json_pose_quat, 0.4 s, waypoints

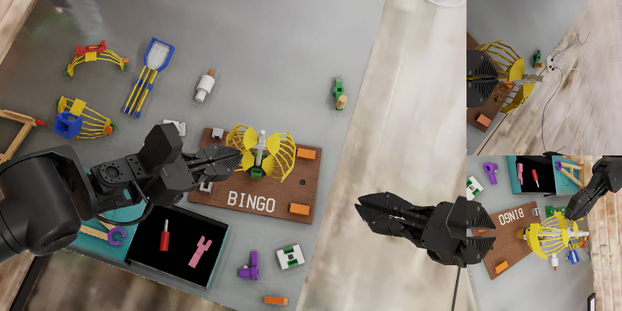R 351 -190 180, 44 69 -58, 84 -54 0, 9. L 439 40 190, 39 -73 -56, -88 -47 0, 3. Camera 154 42 1013, 33 0 -94, -1 -100 0
{"right": {"position": [0.351, -0.190, 0.180], "rotation": [0.222, -0.779, -0.426, -0.403], "gripper": 0.009}, "left": {"position": [0.439, 0.040, 0.190], "rotation": [0.239, 0.757, -0.457, 0.402], "gripper": 0.003}}

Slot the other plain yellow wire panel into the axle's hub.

{"right": {"position": [0.350, -0.189, 0.180], "rotation": [0.222, -0.779, -0.425, -0.403]}, "left": {"position": [0.438, 0.040, 0.183], "rotation": [0.241, 0.757, -0.457, 0.400], "gripper": 0.000}}
